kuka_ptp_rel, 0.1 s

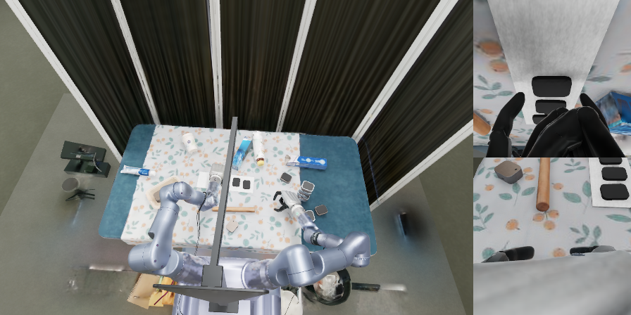R joints 20 -82 24 -88 -75 30 -1, 372 -208 48, -7 76 -64, 100 6 -4, 44, tips -14 90 125, -25 127 141, -30 80 93, -38 85 71, -52 85 59. L joints -86 -105 -1 -63 -11 54 43, 501 67 33, 1 -50 -87, 100 2 0, 65, tips 26 82 128, 41 137 138, 34 78 80, 43 82 63, 56 84 49. Camera -140 -34 1329, 52 3 -86, 7 -100 1

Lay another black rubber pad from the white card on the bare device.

R: GRIP(42.2)
L: PTP_REL {A1 -0.02, A2 -0.80, A3 -0.01, A4 1.22, A5 -0.08, A6 -0.47, A7 0.11}
L: GRIP(70.4)
